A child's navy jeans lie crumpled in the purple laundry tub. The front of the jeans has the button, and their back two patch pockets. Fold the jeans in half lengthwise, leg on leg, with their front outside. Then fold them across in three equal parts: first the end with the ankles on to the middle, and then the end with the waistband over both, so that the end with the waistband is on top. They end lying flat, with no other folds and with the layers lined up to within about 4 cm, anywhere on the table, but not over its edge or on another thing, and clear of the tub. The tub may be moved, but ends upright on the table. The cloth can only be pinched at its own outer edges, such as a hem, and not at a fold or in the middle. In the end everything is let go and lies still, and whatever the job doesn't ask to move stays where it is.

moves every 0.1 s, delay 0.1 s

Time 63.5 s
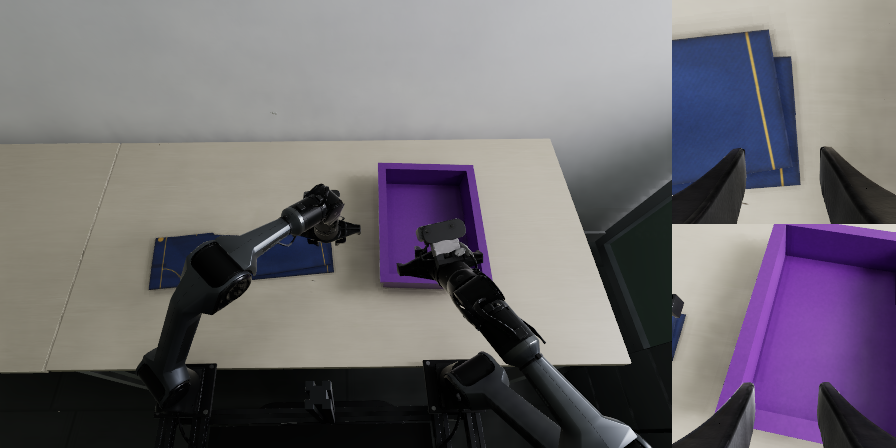C561 R546686337489572569599500515035 L493725361500599511600500501041

L504497498
L502498498
L501497498
L501498499
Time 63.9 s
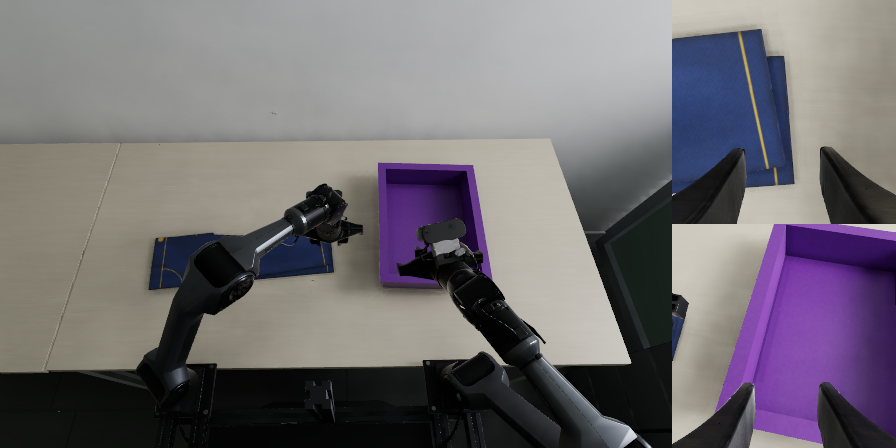C561 R546686337489572569599500515035 L494725361500599511600500501041

L501498499
hold
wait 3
L495507512498496497494
L490515523495492493494
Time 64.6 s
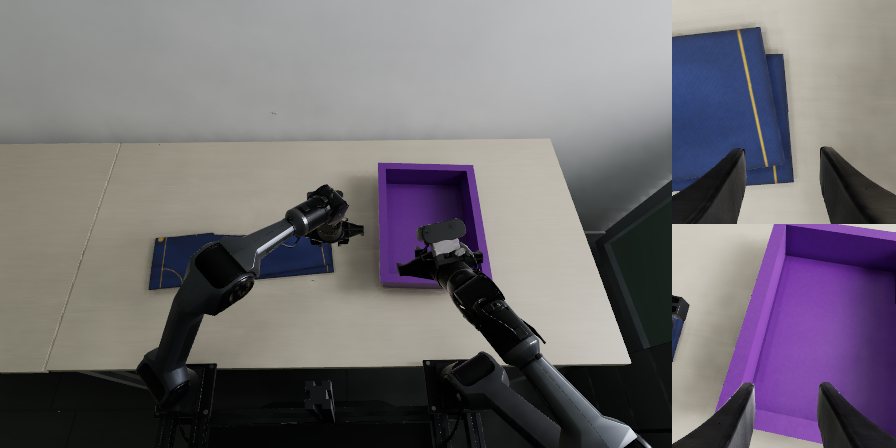C561 R546686337489572569599500515035 L494725360499599511600501501041

L491516522495493493500
L488520525493491491489
L489522528492490489490
L494517523494493491495
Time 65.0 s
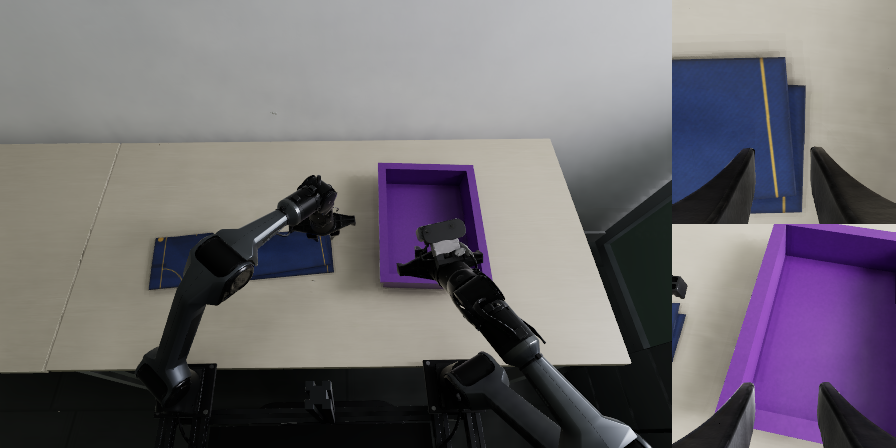C561 R546686337489572569599500515035 L490729367504600505599496511028

L495519517496495493500
L497520512498496495500
L501522507499498496500
L501524505499499497500
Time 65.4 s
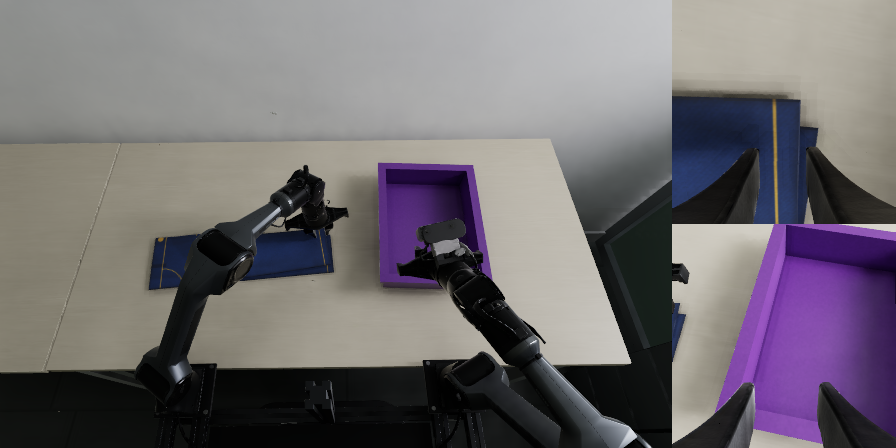C561 R546686337489572569599500515035 L488735373510600501598490517026

L500518503
L499512501
L499507500499499499475
L499505500499499499475
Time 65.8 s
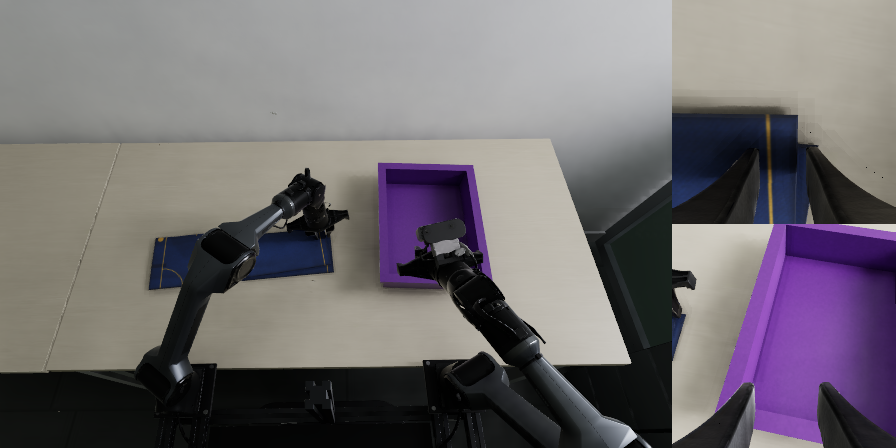C561 R546686337489572569599500515035 L488739373511599501598489517019

L499505500499499499490
L499505500499499499490
L499505500499499499490
L492483499502499499490
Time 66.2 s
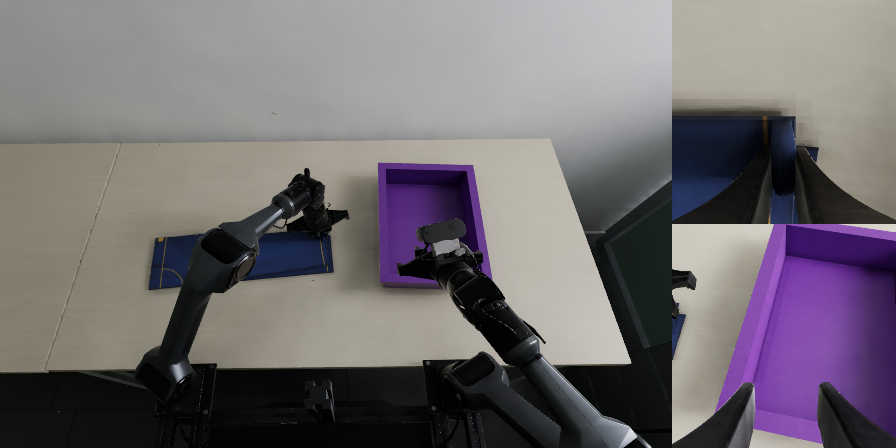C561 R546686337489572569599500515035 L488740373511599501598489518011

L486461498505499499490
L481444497507499499490
L481432500510499499490
L481432498510499500490
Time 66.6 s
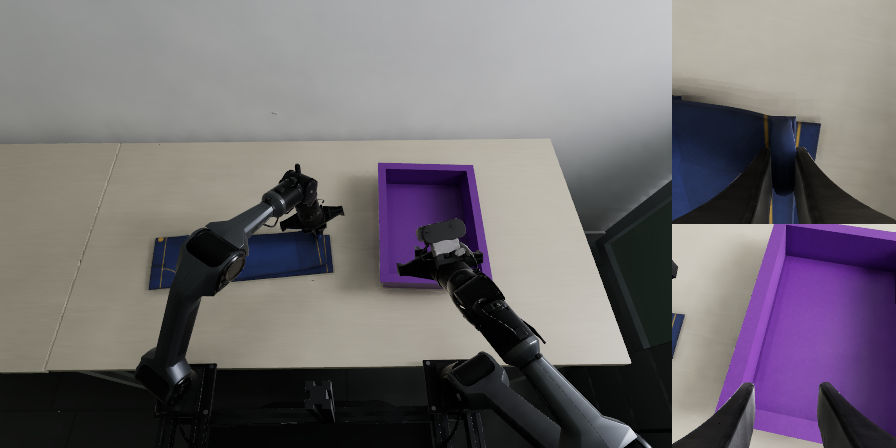C561 R546686337489572569599500515035 L485730372514599505597486519011

L481435495509499501490
L494456485504504501490
L507474477500509501490
L515502482496509501490
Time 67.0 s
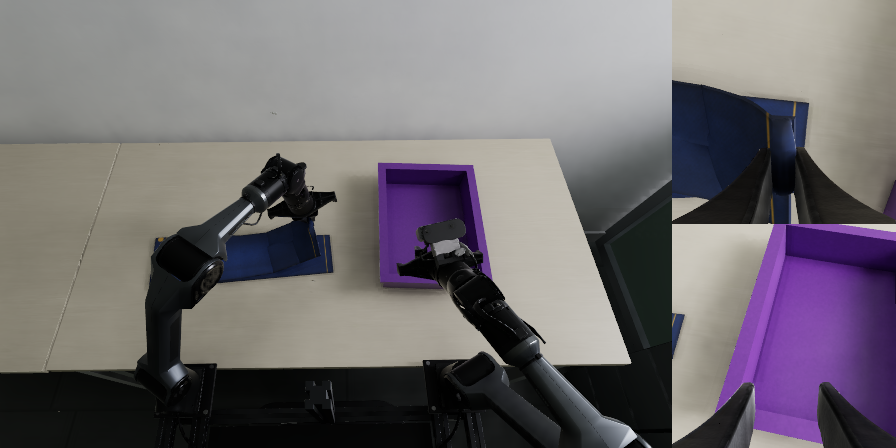C561 R546686337489572569599500515035 L481712371515598512597483517011

L521521488494507502490
L520526494494504502490
L518532499494502502490
L518533502494502501490
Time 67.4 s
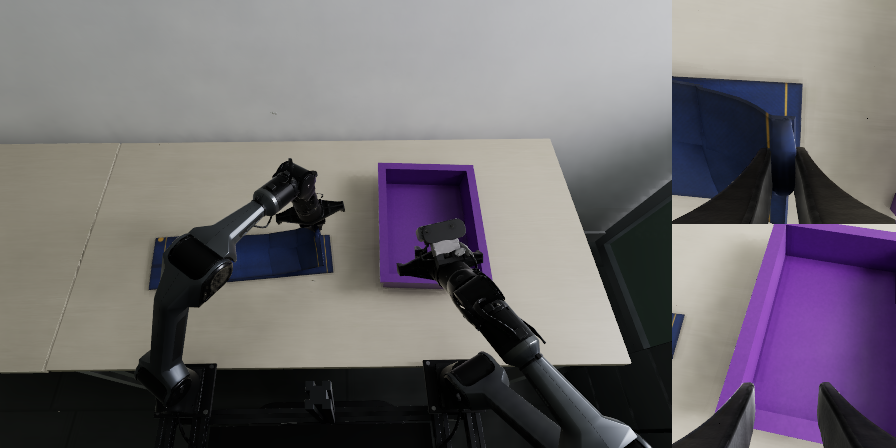C561 R546686337489572569599500515035 L486718368513599506598486511011

L517532503495502501490
L515533502496502500490
L513532501
L511530501
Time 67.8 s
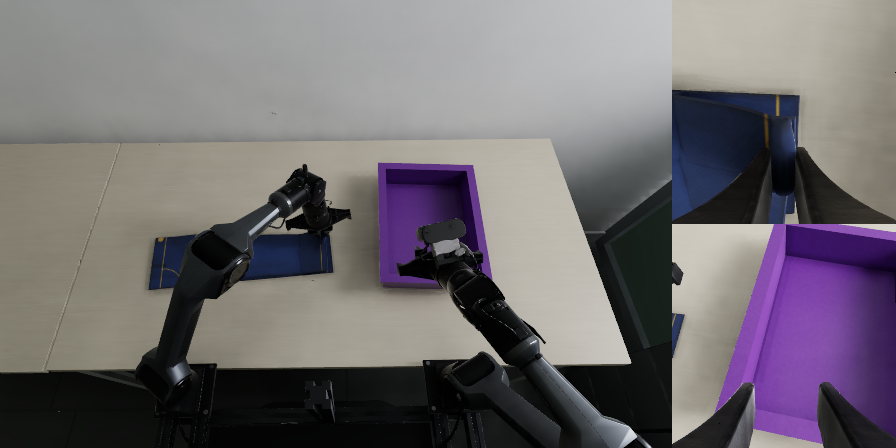C561 R546686337489572569599500515035 L489731369511599499599489512011

L510529502
L508518500
L506509498
L505502498500501500520
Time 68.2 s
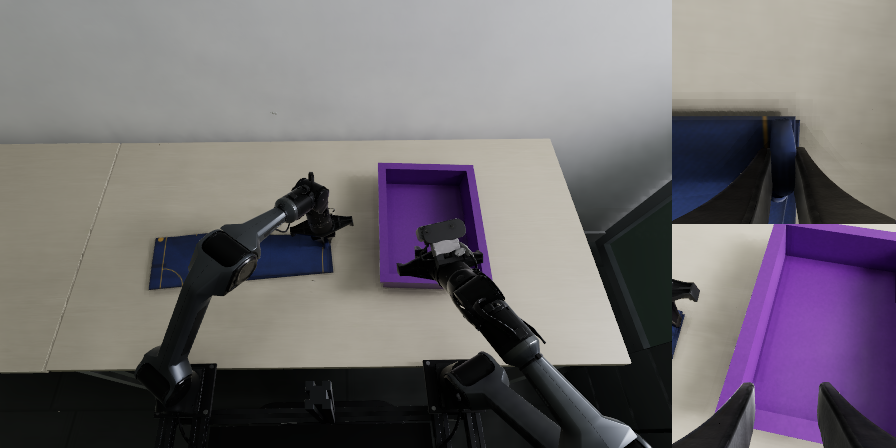C561 R546686337489572569599500515035 L491740369512599499599488511011

L504499498500501500520
L504499498500501500515
L502500498
L501500498
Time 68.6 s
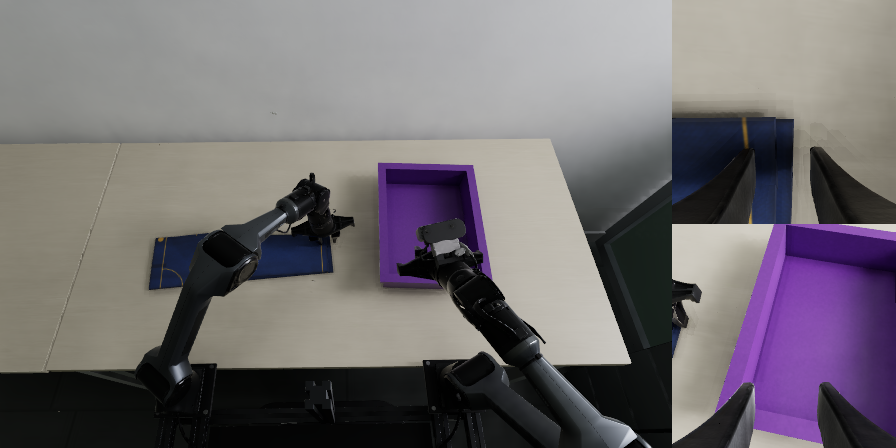C561 R546686337489572569599500515035 L492740369513599500599488511030

hold
hold
L500481496502500503508
L499462494504500505508
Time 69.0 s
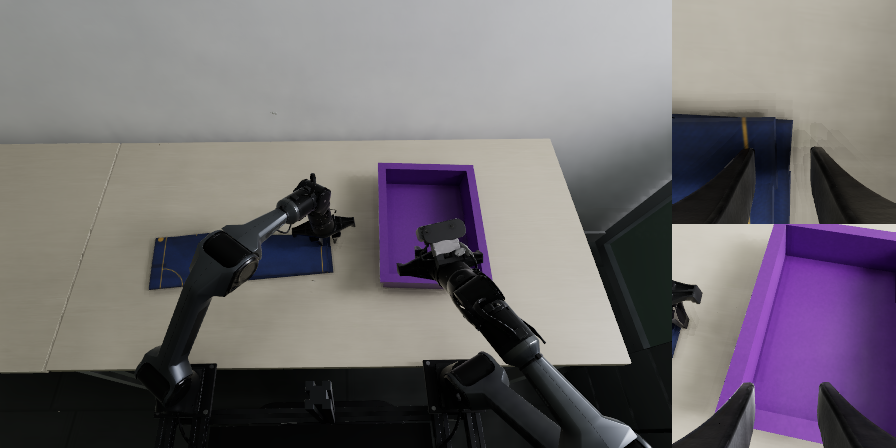C561 R546686337489572569599500515035 L492739369513599500599488510032

L499454487509499511510
L497450483514498515507
L498464489512498512500
L496481495507498507500
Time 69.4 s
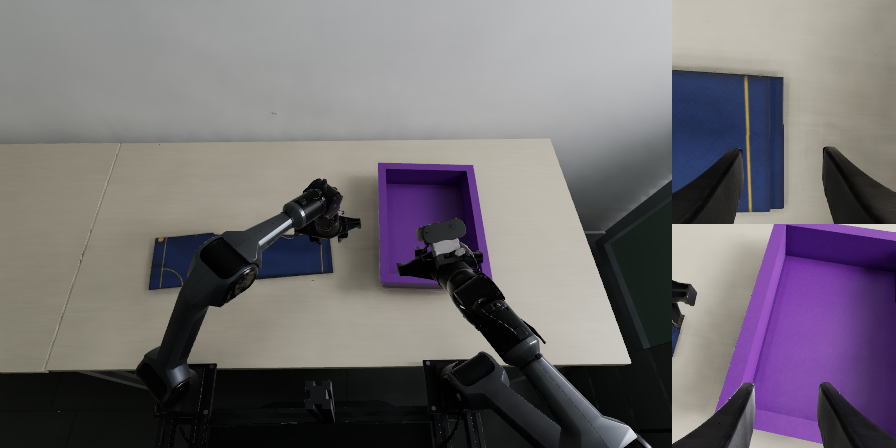C561 R546686337489572569599500515035 L494728364502600508600497509044

L494492500502499503500
L492495504
L493495504
L493495504
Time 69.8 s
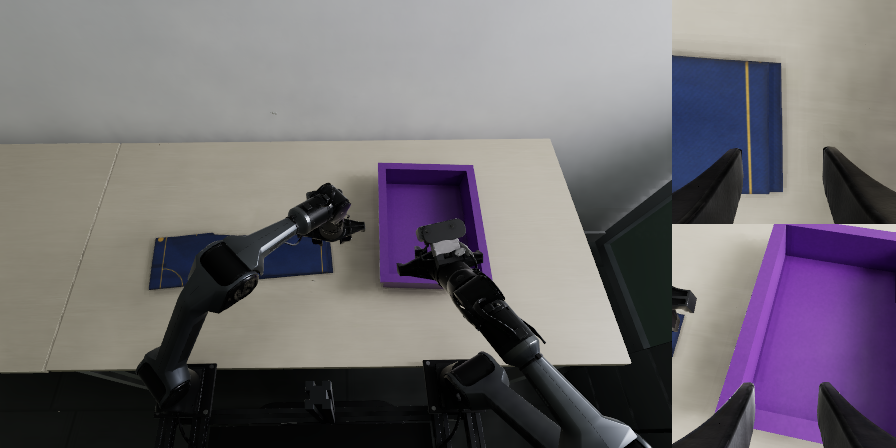C561 R546686337489572569599500515035 L495726362498599511600501509044

L494495504
L496496503
L498497501
hold
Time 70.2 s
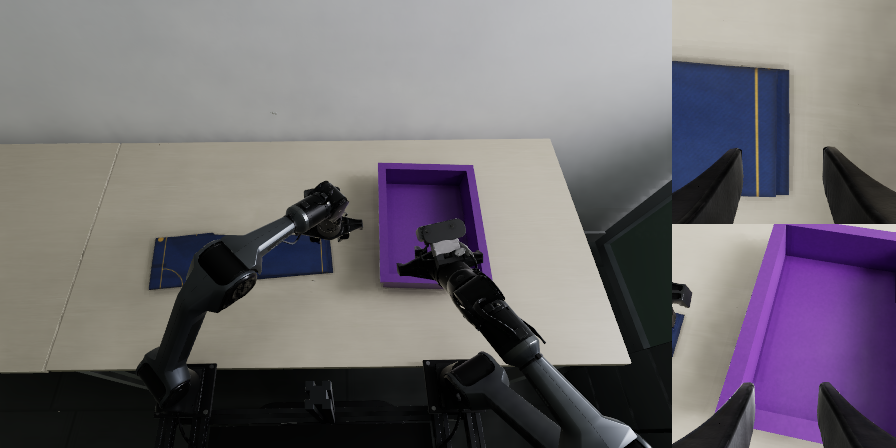C561 R546686337489572569599500515035 L493725363498599512600501509044

hold
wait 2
L495513505496499499500
L490527510493499498500
L488533512491499498500
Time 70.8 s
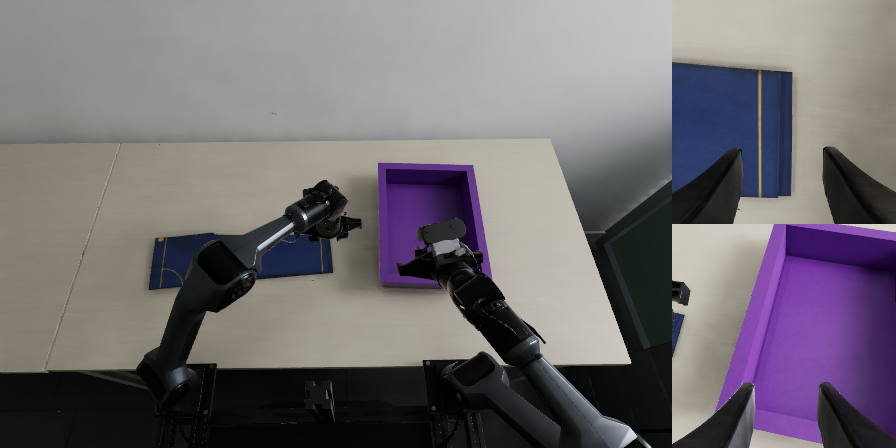C561 R546686337489572569599500515035 L493725363498599512600501510044

L492538510490500498500
L496536508491500498500
L501531505494500498500
L504528502496500498500
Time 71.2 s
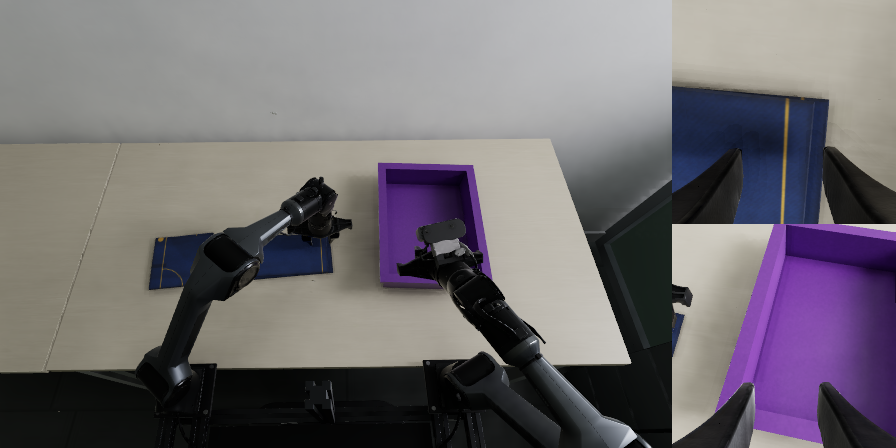C561 R546686337489572569599500515035 L487736367497600500599503511044

L506519501
L507511502
L506507502500500498460
L506507502500500498460
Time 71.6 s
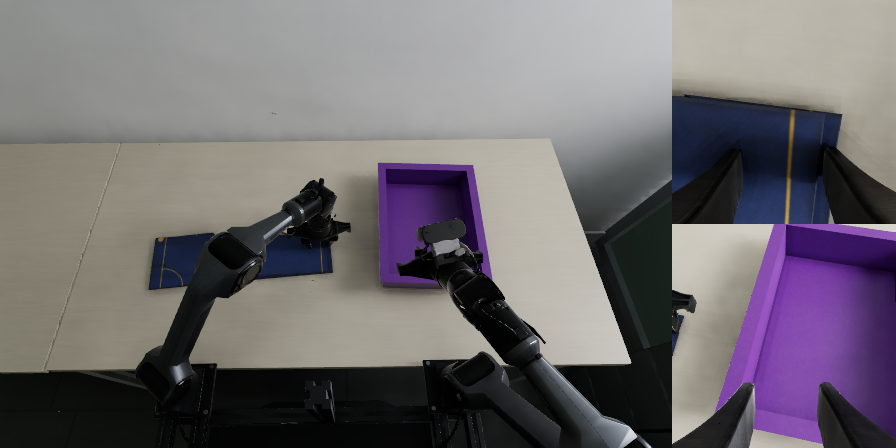C561 R546686337489572569599500515035 L486740367496600498599504511038

L506509500500500498470
L505509500500500498489
L504508499499500499490
L503507499499500499490
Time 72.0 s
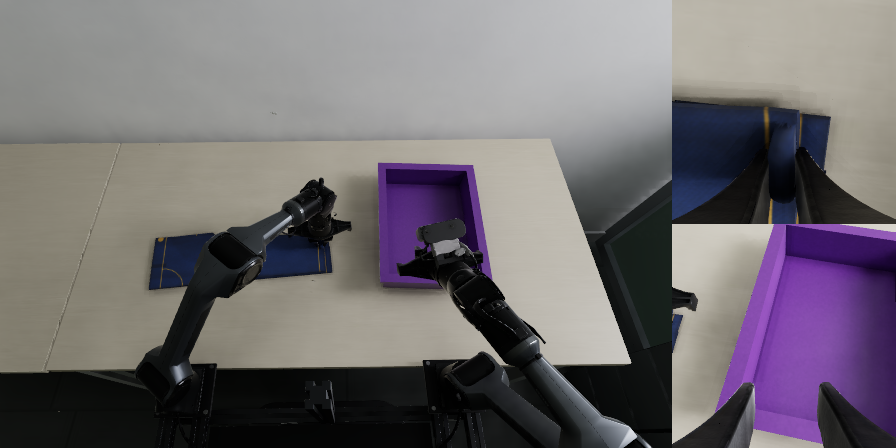C561 R546686337489572569599500515035 L487740368498600499599503511012

L503492500501500495490
L503477500502500491490
L503464500504500489490
L504452500505500487490
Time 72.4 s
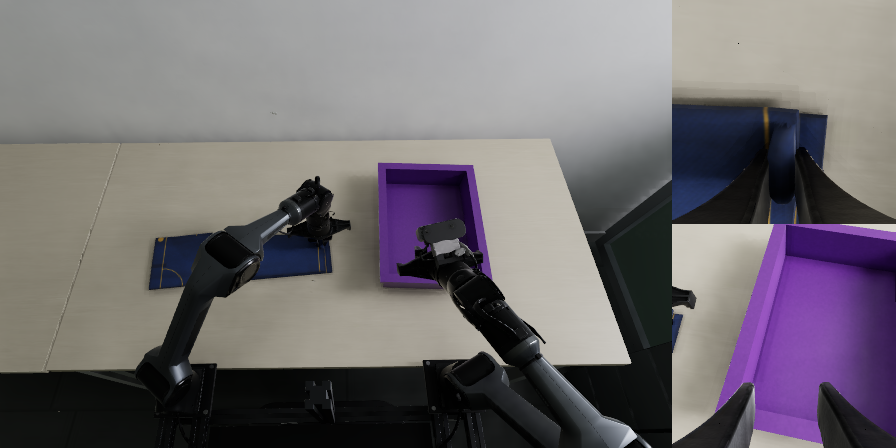C561 R546686337489572569599500515035 L487739367503600498599498511012

L503458501504500491490
L500470502503500494490
L498483501
L497487500
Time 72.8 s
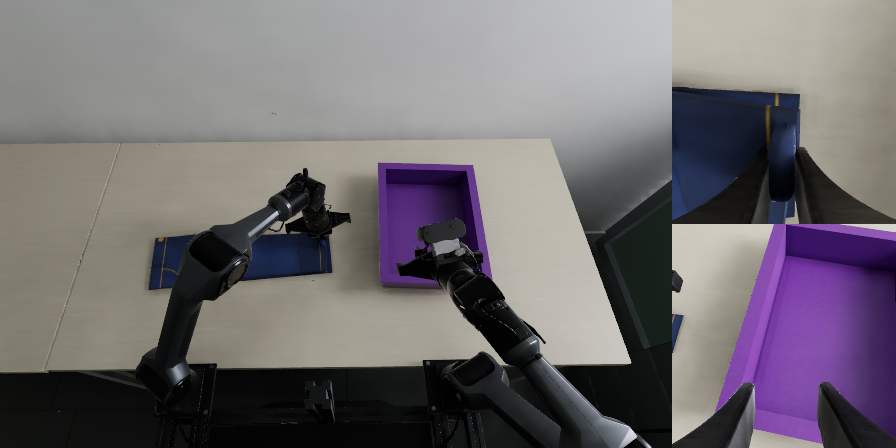C561 R546686337489572569599500515035 L489731367512599501599488511012

L498487500
L498487501
L498489501
L498493500
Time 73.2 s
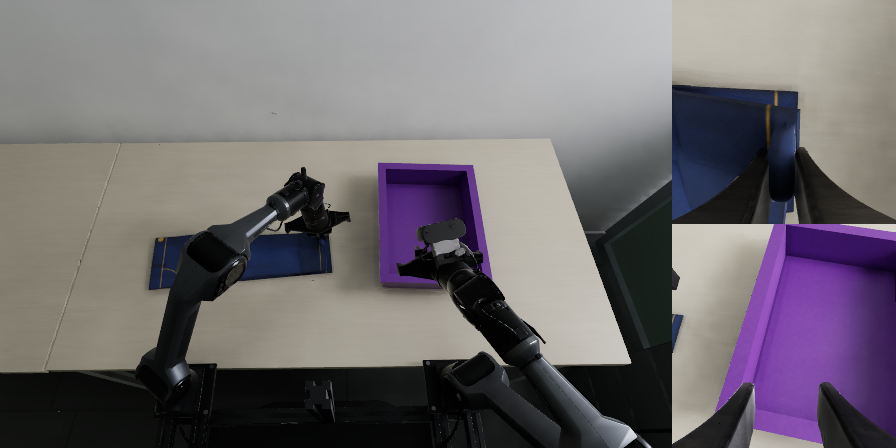C561 R546686337489572569599500515035 L489729368513599502599487511012

L498497499
L499499499
hold
hold
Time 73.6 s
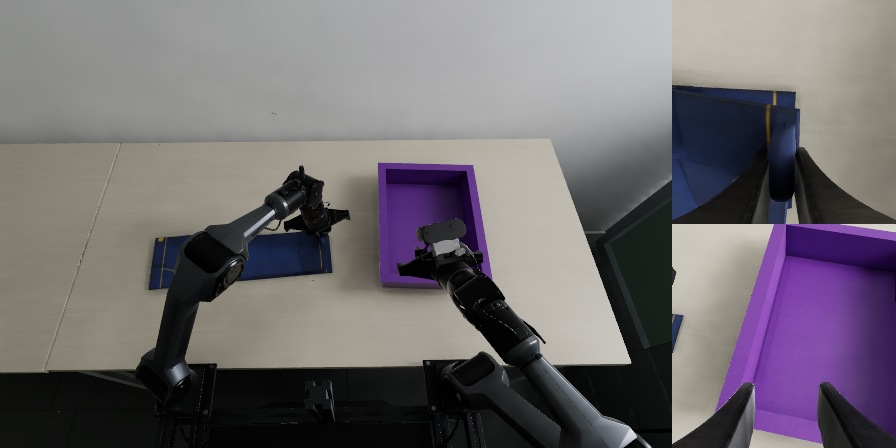C561 R546686337489572569599500515035 L489728368514599502598486511011

L501510500499500505490
L502518500499500508490
L503523501498500510490
L503524500498500510490
L503520499499500507490
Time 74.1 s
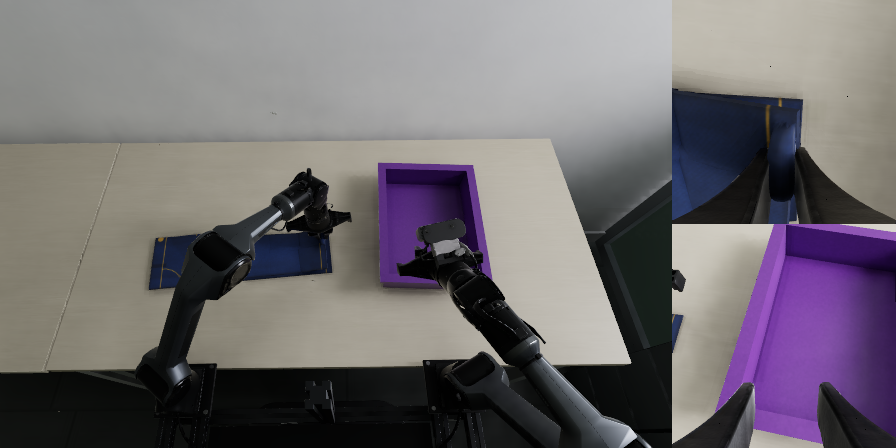C561 R546686337489572569599500515035 L489732368507600501599493511011

L502516499499500505490
L502514500499500503490
L503513500
L502513500500500503490
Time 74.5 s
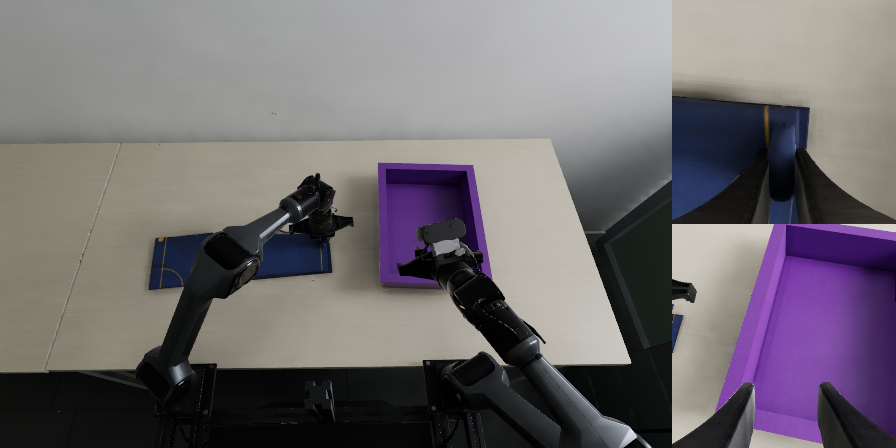C561 R546686337489572569599500515035 L489736368502600499599498511011

L502513500
L503511500500501502490
L503508500500501501540
L503506500500501501540
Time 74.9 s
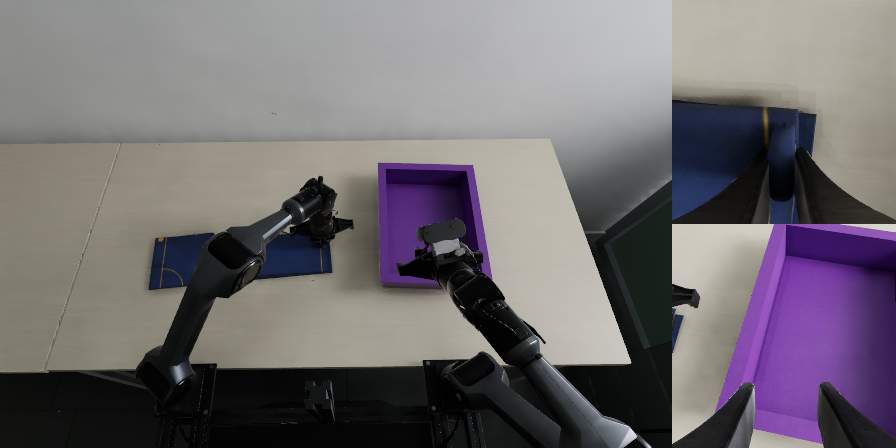C561 R546686337489572569599500515035 L489739368500600499599500511016

L503505501500501501530
L503504500500501501510
L503504500
L501503499
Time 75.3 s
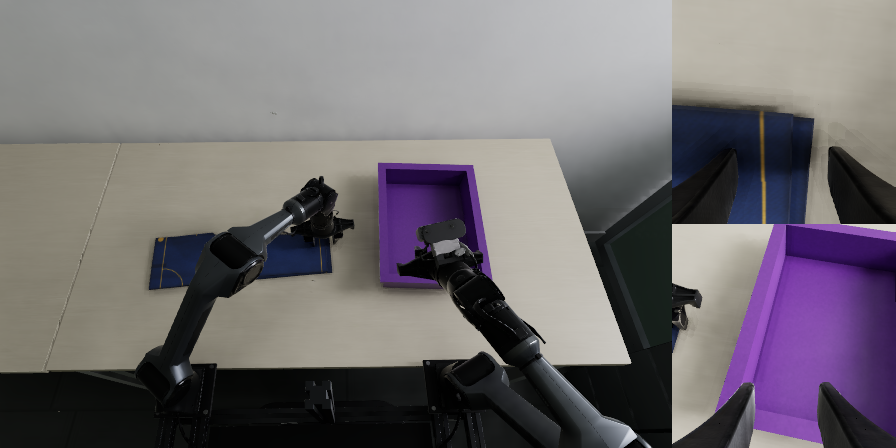C561 R546686337489572569599500515035 L489740368500600499599500511050

L501502499
hold
hold
hold
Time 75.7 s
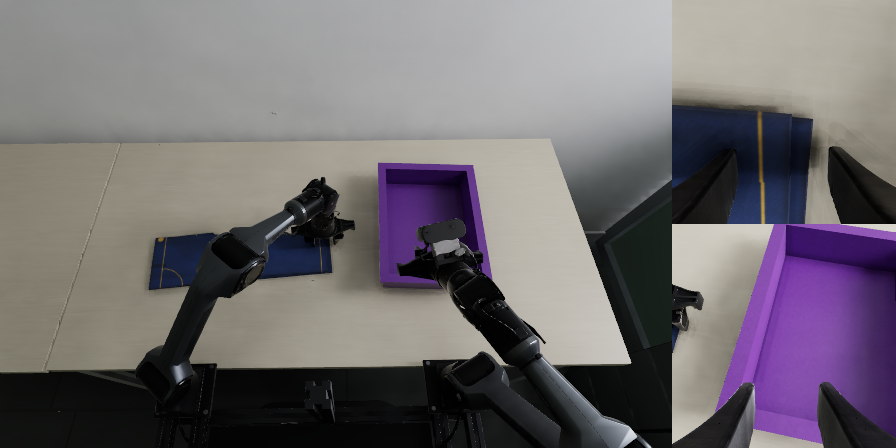C561 R546686337489572569599500515035 L489740368500600499599501510050

hold
L500506500
L500511500
L500511500
L499510499
L500509499499499501460
L499509499499499501460
L502509499499499499464
L497510497498499500483
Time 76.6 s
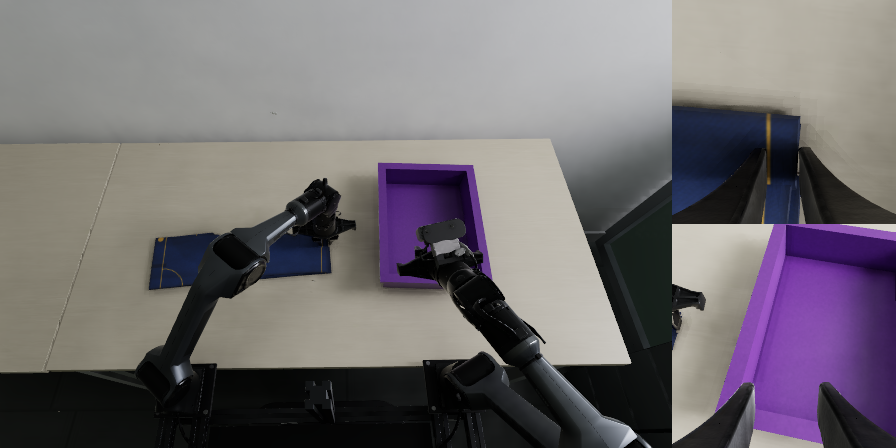C561 R546686337489572569599500515035 L490740368499600500600501510015

L496509497498499501489
L497509497498499501489
L497508497498500501489
L496492497499500497490
L495476497501500493490
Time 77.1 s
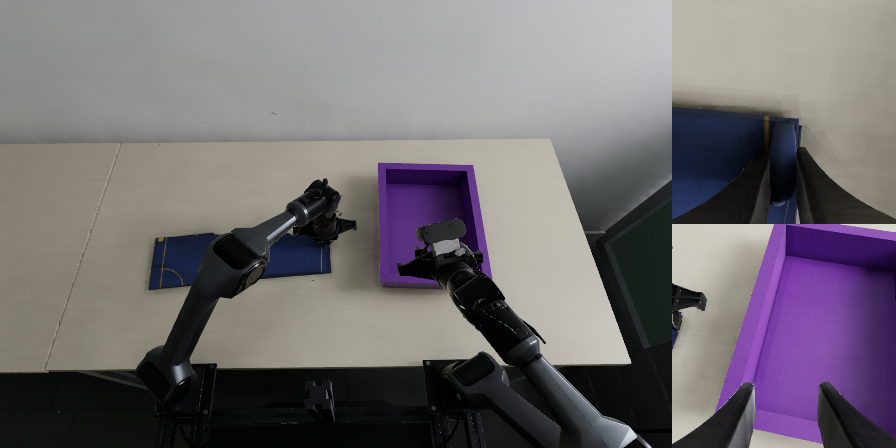C561 R546686337489572569599500515035 L491740369500600501599500510013

L494463496502500490490
L494451498503500488490
L500453504505500489490
L504461508506500492490
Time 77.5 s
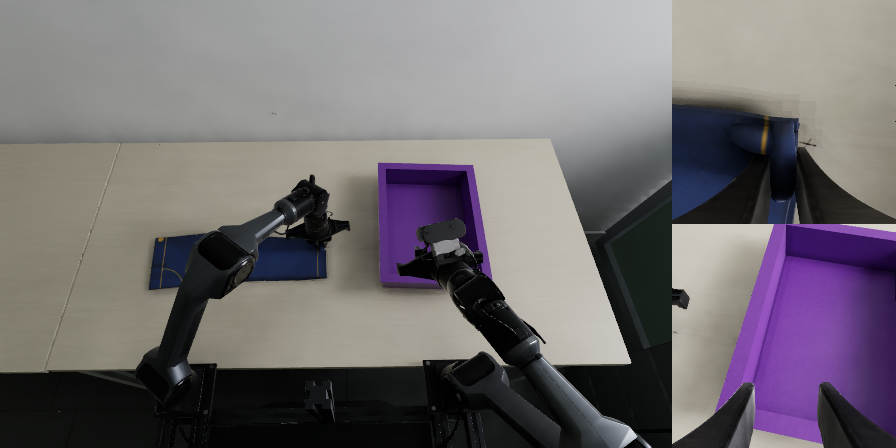C561 R546686337489572569599500515035 L487736365507600497599494512012

L505472508506501495490
L505478507505501497490
L505479507505501497490
L505478507505501496490
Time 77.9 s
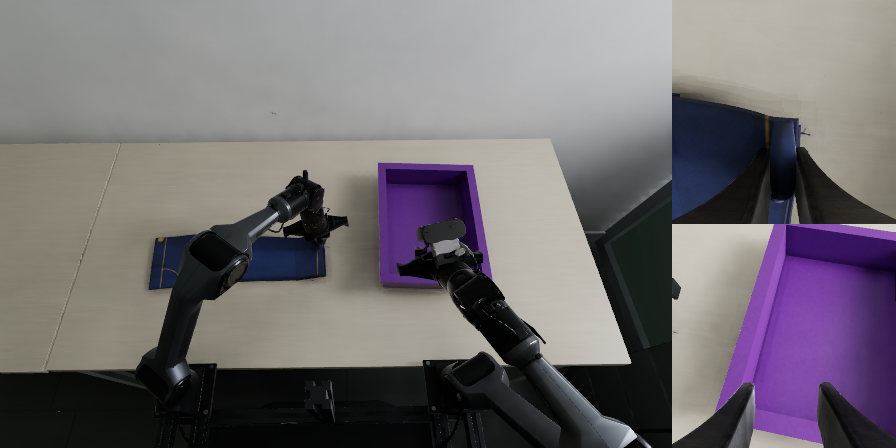C561 R546686337489572569599500515035 L487733366510600498599491512012

L505480507505501497490
L504486506504501498490
L503492504
L501497502
